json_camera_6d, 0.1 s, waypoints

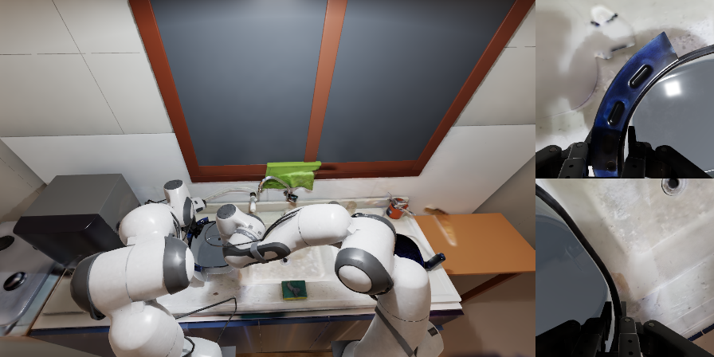R -136 360 1029, 2 71 70, 85 35 -39, 12. L -361 271 1105, -1 71 70, 98 16 -14, 33. Camera 1134, 0 -70 -72
{"right": {"position": [-0.136, 0.360, 1.029], "rotation": [0.523, -0.606, 0.600, 0.852, 0.353, -0.387], "gripper": 0.012}, "left": {"position": [-0.361, 0.271, 1.105], "rotation": [0.215, -0.682, 0.699, 0.977, 0.161, -0.144], "gripper": 0.033}}

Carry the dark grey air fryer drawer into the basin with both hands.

{"right": {"position": [-0.100, 0.349, 1.032], "rotation": [0.427, -0.649, 0.629, 0.904, 0.309, -0.296], "gripper": 0.000}, "left": {"position": [-0.338, 0.276, 1.091], "rotation": [0.106, -0.708, 0.698, 0.994, 0.079, -0.071], "gripper": 0.000}}
